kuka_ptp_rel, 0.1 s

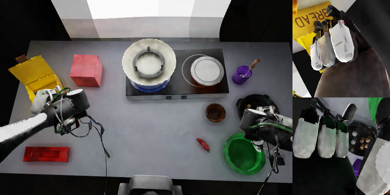R joints -41 -51 53 -43 -80 31, 278 -394 74, -8 18 -98, -39 90 20, 38, tips 44 103 67, 46 40 74, 26 75 5, 39 74 -10, 51 73 -28. L joints 31 -65 70 50 96 -71, 425 350 68, 42 -7 -91, 5 100 -6, 90, tips 12 -131 78, 14 -14 82, 18 -73 13, 35 -73 3, 51 -72 -7. Camera 150 -8 870, 36 4 -93, 2 -100 -4

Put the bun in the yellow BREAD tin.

R: GRIP(42.6)
L: PTP_REL {A1 0.32, A2 -0.34, A3 0.38, A4 -0.13, A5 -0.31, A6 0.02}
L: GRIP(95.0)
